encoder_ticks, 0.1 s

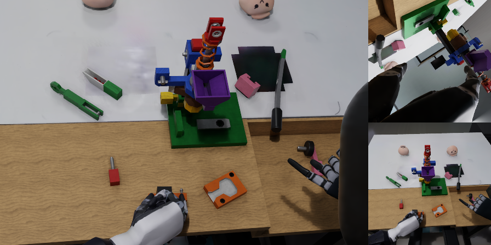R joints -17 -60 49 -21 -81 7 -40, 345 -159 161, 78 50 -37, -25 79 56, 81, tips -3 79 172, -6 176 182, -16 93 120, -33 96 122, -55 97 120. L joints -16 50 -56 -34 124 -7 -6, 324 103 67, 91 -2 -42, -2 -100 0, 47, tips -1 105 160, -1 174 167, 8 104 106, 27 105 107, 46 109 110. Camera 3 195 849, 53 -16 -83, -9 -99 13
1850,1370,2606,1814,1127,2126,1588,81,-3,79,172,-6,176,182,-16,93,120,-33,96,122,-55,97,120,1871,2618,1407,1656,3457,1967,1975,47,-1,105,160,-1,174,167,8,104,106,27,105,107,46,109,110

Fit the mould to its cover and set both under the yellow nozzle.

1850,1369,2607,1818,1128,2124,1586,87,-3,79,172,-6,176,182,-16,93,120,-33,96,122,-55,97,120,1871,2618,1409,1656,3452,1970,1972,52,-1,105,160,-1,173,167,8,104,106,27,105,107,46,109,110
